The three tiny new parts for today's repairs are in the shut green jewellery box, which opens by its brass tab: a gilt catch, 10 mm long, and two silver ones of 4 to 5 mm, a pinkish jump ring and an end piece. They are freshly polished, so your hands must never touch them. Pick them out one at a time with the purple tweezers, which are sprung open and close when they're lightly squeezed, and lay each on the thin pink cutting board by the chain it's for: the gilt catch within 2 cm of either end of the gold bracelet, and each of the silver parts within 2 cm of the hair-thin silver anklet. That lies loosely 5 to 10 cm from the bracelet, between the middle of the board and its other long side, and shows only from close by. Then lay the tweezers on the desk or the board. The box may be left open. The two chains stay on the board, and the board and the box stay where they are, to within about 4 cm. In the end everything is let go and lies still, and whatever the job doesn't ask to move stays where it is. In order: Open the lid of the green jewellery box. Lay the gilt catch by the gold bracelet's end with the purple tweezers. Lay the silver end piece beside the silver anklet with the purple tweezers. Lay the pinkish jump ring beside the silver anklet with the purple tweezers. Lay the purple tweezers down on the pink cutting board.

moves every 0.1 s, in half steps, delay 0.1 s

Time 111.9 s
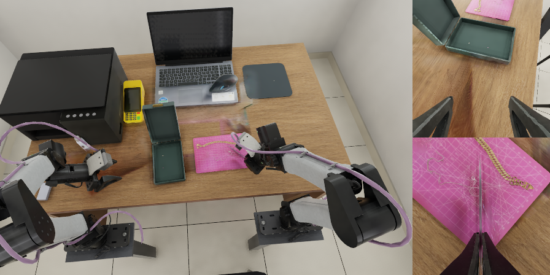C562 R534709340465587533568499574003 L423694323570564532540501409060

R486488504504496509500
R491490504502498507500
R494492505
R497494503
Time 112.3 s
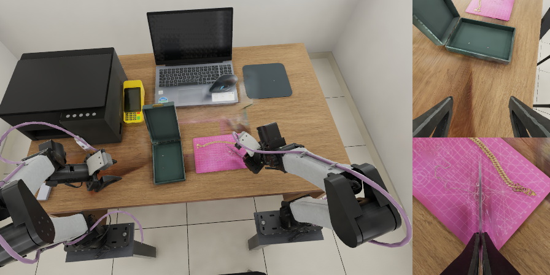C562 R532708341460586533566502575003 L423694323570564532540501409060

R499494504
R499496502
hold
hold
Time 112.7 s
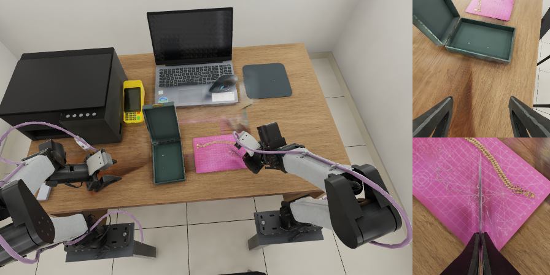C562 R532707341460585534566502575003 L423694323570564532540501409060

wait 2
R502508501
R502516501
R502516501
R505524497
R506526495
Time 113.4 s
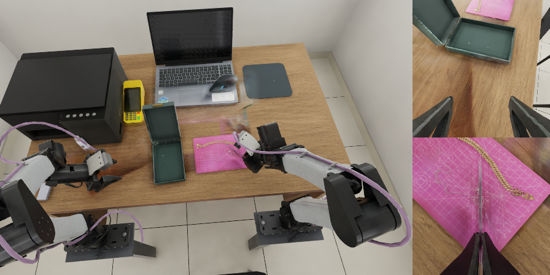C562 R532708342459585535566501575003 L423694323570564532541501409060

R506528495
R505526497
R502522499
R502520499
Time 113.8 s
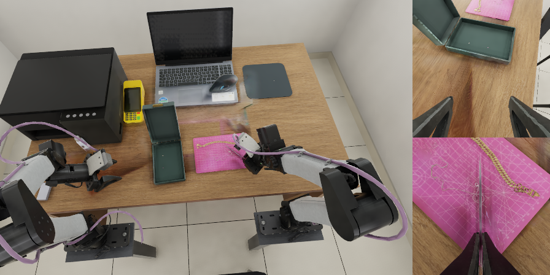C562 R532710341460585534567501575003 L423694323570564532541501409060

R503516497
R504514495
R504512495
R504512493
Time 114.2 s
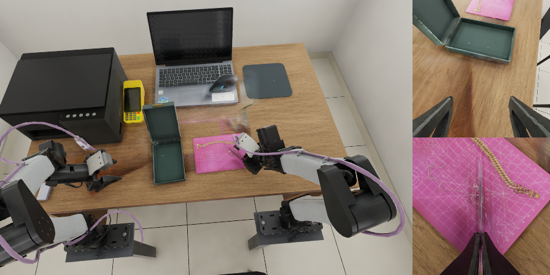C562 R532711342460584535567501575003 L423694323570564532541501409060

R504512493
R505514491
R504512493
R504508495
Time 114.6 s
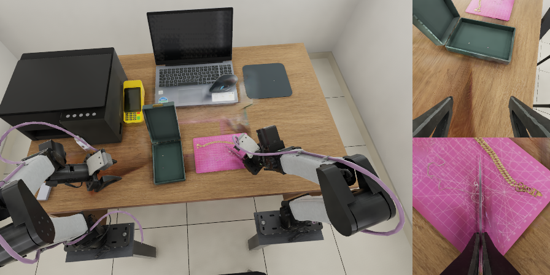C562 R532712341460585534567501575003 L423694323570564532541501409060

hold
hold
hold
R501500498500500500518
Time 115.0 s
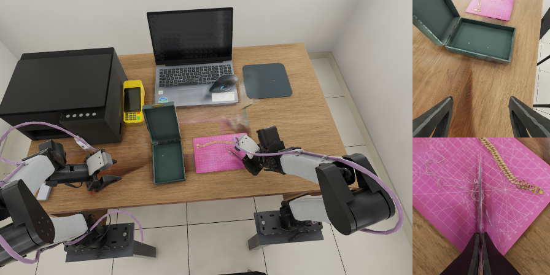C562 R533713341460585534567501575003 L423694323570564532541501409060

R501500498500500500518
R501500498500500500511
hold
hold
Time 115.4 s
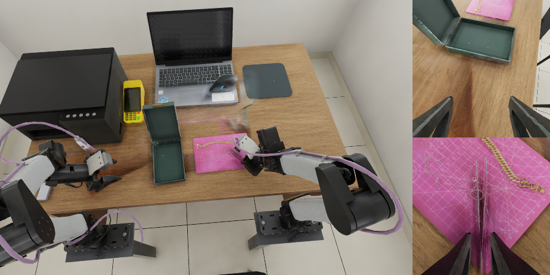C562 R533713341460585534566502575020 L423694323570564532541501409060

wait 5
R499498502500500500487
R499498502500500500487
R499498502500500500493
hold
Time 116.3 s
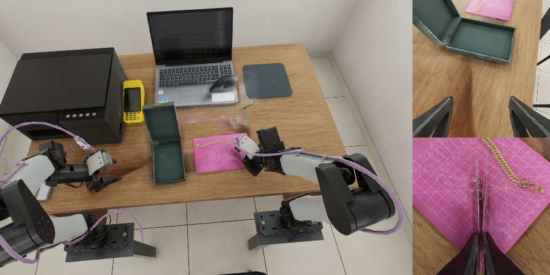C562 R533713341460585534566502575006 L423694323570564532541501409060

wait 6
R498492506504500501500
R497484510508500502500
R496472515513500504500
R494462519517500505500
R490450514512500503500
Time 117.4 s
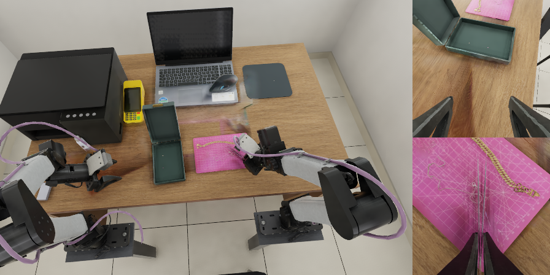C562 R532710342459583537566500575005 L423694323570564532541501409060

R486440506
R457424498496498493500
R430414490489500486500
R406428479479502479500
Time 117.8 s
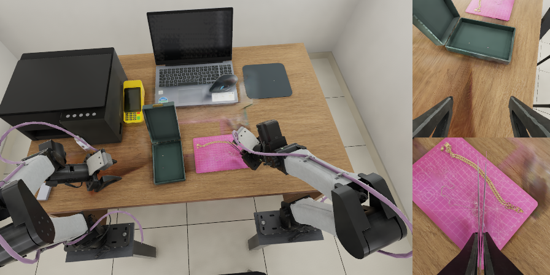C562 R525697344456581539562496578005 L423694323570564532541501409060

R404448472474508476500
R405480468470514468500
R406494471468516466500
R401502475473516465500
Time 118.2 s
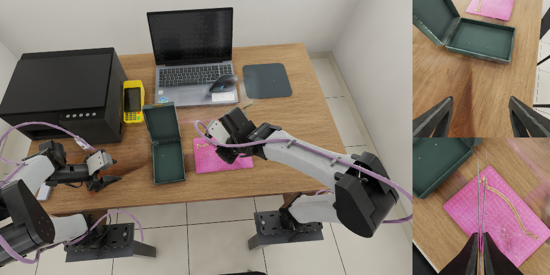C562 R503687339463589527558499582005 L423694323570564532541501409060

R397506481476514468500
R398524479478512469500
R398540479478510469500
R420562481481510472500
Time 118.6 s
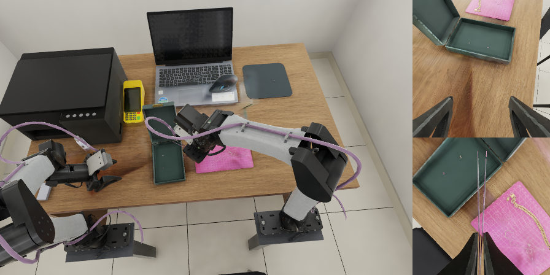C562 R485687337474595517558502581005 L423694323570564532541501409060

R442576485484508475500
R478570489491508481500
R493554494496508486500
R501530498500506492500
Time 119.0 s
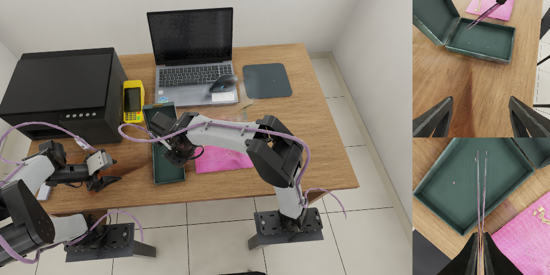C562 R475698335485598509560502580005 L423694323570564532541501409060

R498518499502504494500
R498516499504502495500
R498516499
R498516499
R499516502
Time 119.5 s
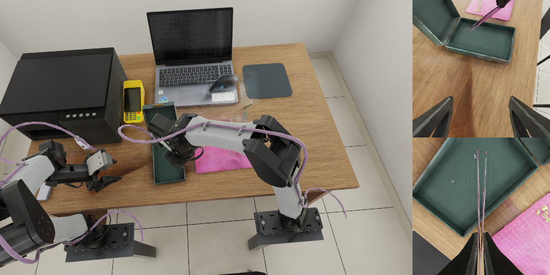C562 R475698335485599509561502580005 L423694323570564532541501409060

R499514502
R499510504
R499504504
hold
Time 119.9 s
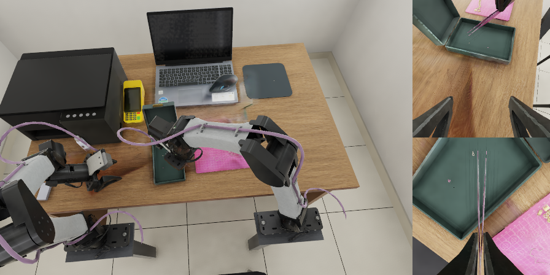C562 R475700335488599510561500579005 L423694323570564532541501409060

hold
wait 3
R498504499499494502500
R494510498499488502500
R495514496499486502500
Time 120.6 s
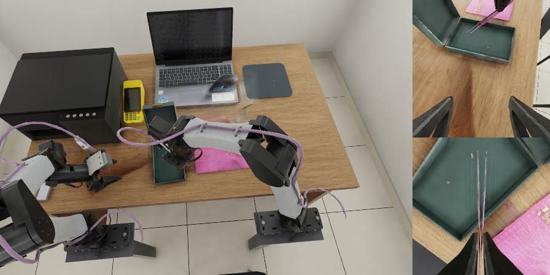C562 R474700335487599511561499579005 L423694323570564532541501409060

R497518495498484499500
R500522494498484499500
R502522492496486499500
R505522491496488499500
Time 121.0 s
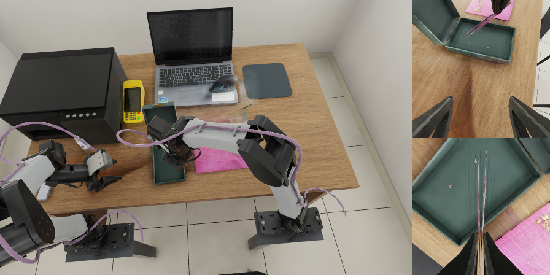C562 R473702336485598512556499583005 L423694323570564532541501409060

R507518492494490498500
R509516490495492496500
R509514490495494496500
R509512490494496498500
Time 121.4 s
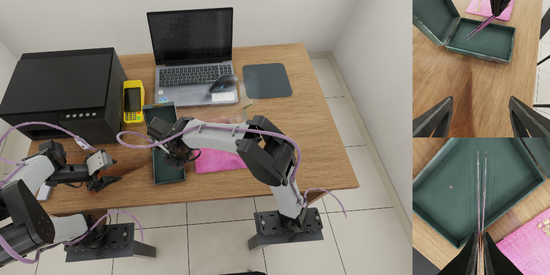C562 R472702336485598511554499584005 L423694323570564532541501409060

R509512490494496498500
R509510492
R506506493
R501504496
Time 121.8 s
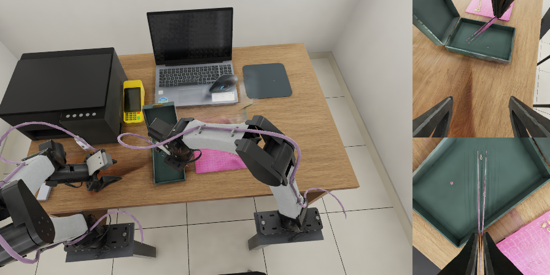C562 R473704335485598509552500585005 L423694323570564532541501409060

R503502497
R502500501
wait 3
R502502501
hold
R502504501
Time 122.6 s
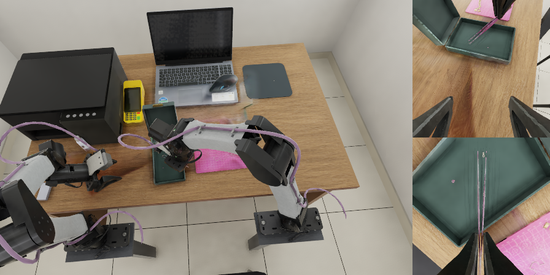C562 R473704334486599508552500585005 L423694323570564532541501409060

R501504502501500498500
hold
R501504502
hold
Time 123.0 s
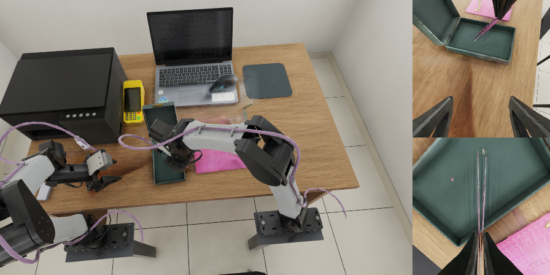C562 R474705334486599508552500585005 L423694323570564532541501409060

hold
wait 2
R499500502500500500495
R500500500500500500495
hold
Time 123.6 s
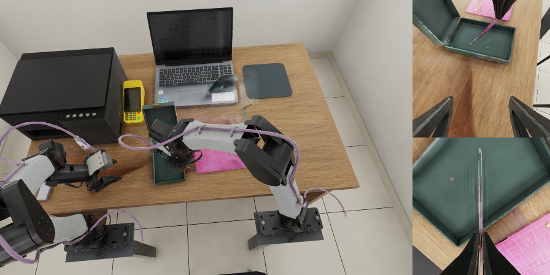C562 R474705334486599508552500585003 L423694323570564532541501409060

hold
hold
R500500500500500500509
hold
hold
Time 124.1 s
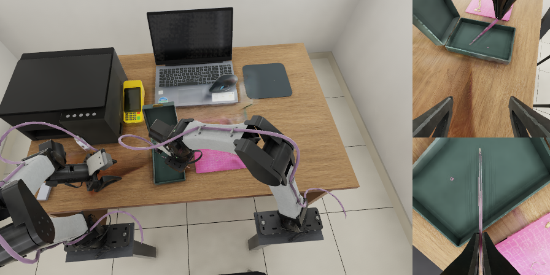C562 R474705334486599508552500585003 L423694323570564532541501409060

R498492501501500502500
R498484501
R495470503504500507500
R491454504507500512500
R504436507507498512500
R518416509506494514500
R565410519508484521500
R609418526508474523500
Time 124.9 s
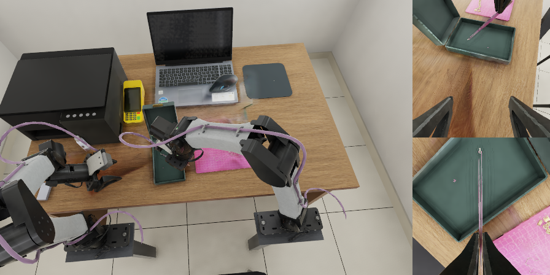C562 R476698336481598510550501587003 L423694323570564532541501409060

R639444530509466526500
R634460535510458530500
R623482534513452535500
R616496532514446537500
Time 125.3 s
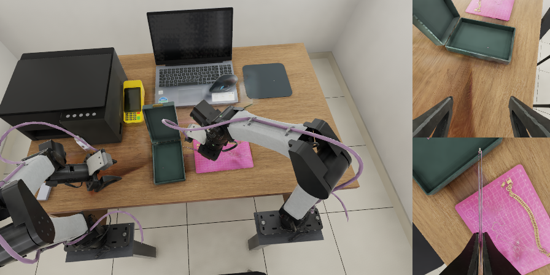C562 R504694341472596508541504591003 L423694323570564532541501409060

R609512532516444538500
R603520532518440539500
R580534527518444537500
R558544521520448533500
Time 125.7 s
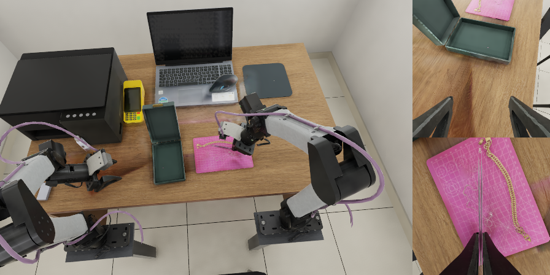C562 R524699347460591505527507596004 L423694323570564532541501409060

R523544507516458525500
R498532499513468520500
R485506502512478516500
R482494505509486513500
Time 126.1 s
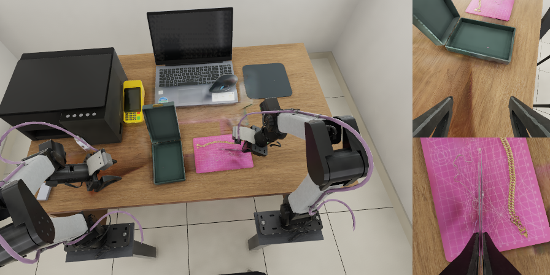C562 R532708349452587502511504599004 L423694323570564532541501409060

R485490502505492512500
R486490498501496511500
R488490497500498508500
R489490495500498508500
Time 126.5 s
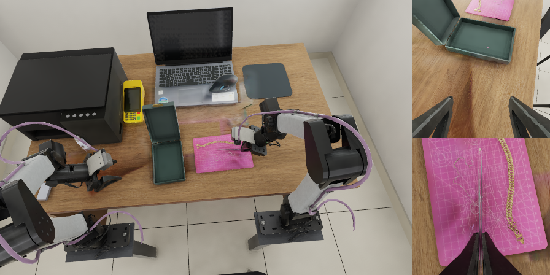C562 R530708349449586502506501600004 L423694323570564532541501409060

R491492495498498506500
R493494496
R497494497
R499496498
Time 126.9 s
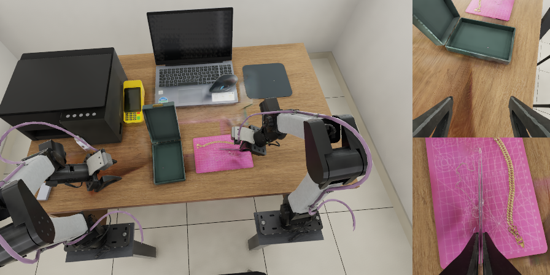C562 R529707349447585502506501600004 L423694323570564532541501409060

hold
hold
hold
hold
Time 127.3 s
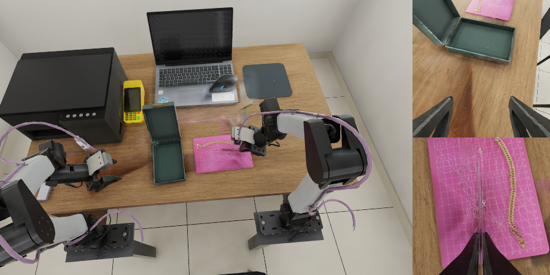C562 R529707349447585501506502600004 L423694323570564532541501409060

hold
R501498504
R501498504
R501506502
R502514501
R502514501
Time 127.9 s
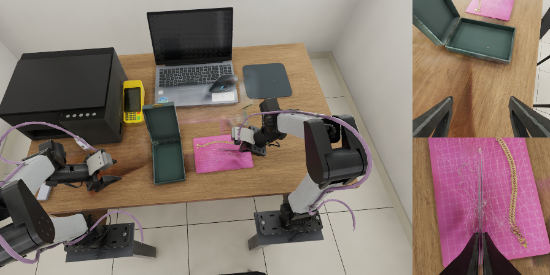C562 R529707348447585501506503600004 L423694323570564532541501409060

R502520499
R503526497
R502526494
R502528494
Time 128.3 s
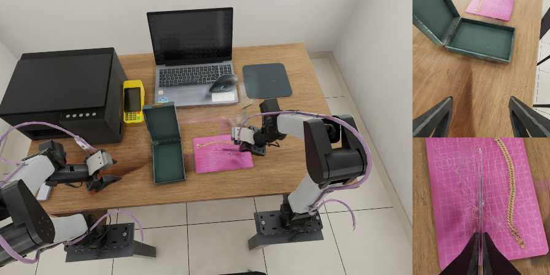C562 R529708349447585502506501600004 L423694323570564532541501409060

R502528492
R504530495
R504530493
R502526494
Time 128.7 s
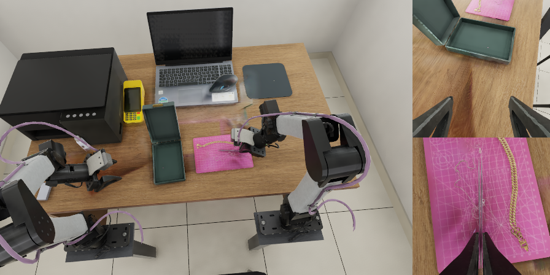C562 R529710349447585502506501600004 L423694323570564532541501409060

R502522494
R504518495
R504518493
R502518492
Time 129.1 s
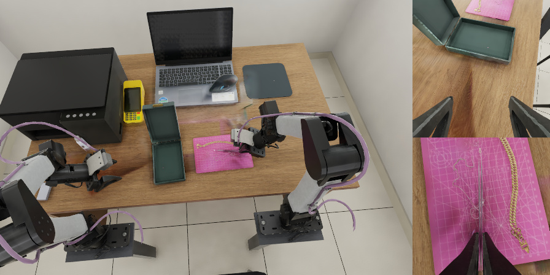C562 R529710349447585503506500600004 L423694323570564532541501409060

R502518492
R502514492
R503508497
hold
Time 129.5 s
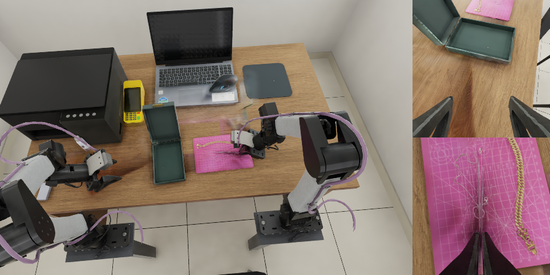C562 R529712348447585501506502600004 L423694323570564532541501409060

hold
hold
R502502501500500500517
R501502498500500500517
